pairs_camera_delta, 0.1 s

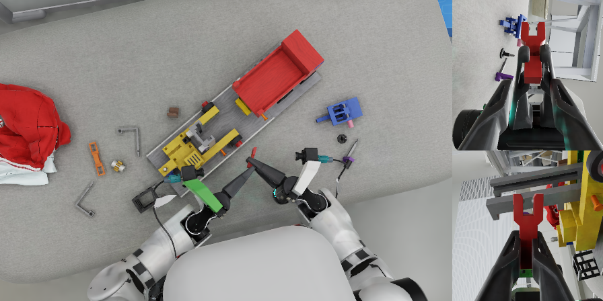R 56 21 942, -81 -58 5, -10 23 97, 9. L 39 42 935, 70 -67 26, 15 -22 -96, 27. Camera 1023, 1 -9 -100

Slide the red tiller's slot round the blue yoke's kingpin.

R: position x=+0 y=+0 z=+0 grip=-9 | L: position x=+2 y=-2 z=+0 rotation rx=+0.1 ry=-0.1 rz=+0.2 grip=-1
